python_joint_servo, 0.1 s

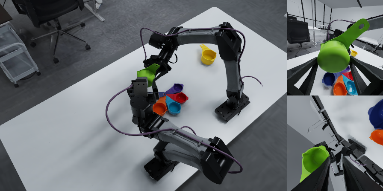R joints 24 113 88 -57 -74 40, 288 74 209, -35 89 -28, -41 -42 -81, 28. L joints 13 40 20 15 58 -7, 257 144 262, 70 -71 -4, -69 -70 20, 73. Camera -193 520 1059, 42 -35 -84, -62 -78 1
right.servo_j([0.415, 1.970, 1.530, -1.002, -1.284, 0.699])
right.gripper.move(0.028)
left.servo_j([0.230, 0.702, 0.341, 0.270, 1.019, -0.122])
left.gripper.move(0.073)

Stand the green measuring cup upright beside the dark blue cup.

right.servo_j([0.412, 1.927, 1.503, -0.963, -1.346, 0.727])
left.servo_j([0.219, 0.673, 0.301, 0.339, 1.045, -0.130])
left.gripper.move(0.070)
